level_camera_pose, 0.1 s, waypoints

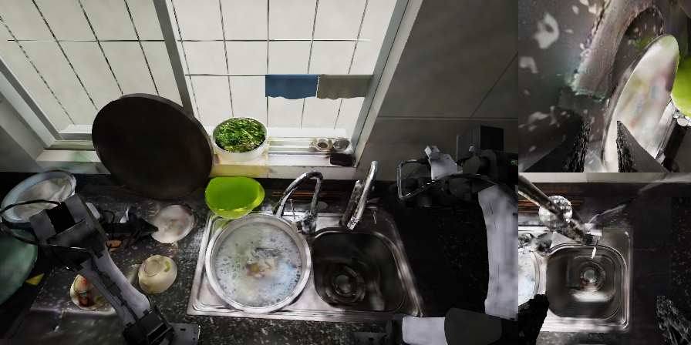R 389 519 369, 0 90 44, 100 3 -5, 94. L -396 810 446, 63 69 37, 60 -73 34, 27. Camera 832, -1 74 67, 100 2 0
R597630342500590544600503495094 L401702361563569537560427534027

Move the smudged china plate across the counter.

L402703361564568536559427535026
